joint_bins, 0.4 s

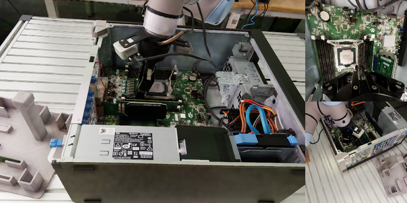R joints 56 -96 151 -163 -91 58, 366 -95 41, 22 -21 -95, 97 0 22, 15. Camera 810 -105 492, -67 7 -73, 2 100 8

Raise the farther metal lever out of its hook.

129 130 127 128 128 129 41
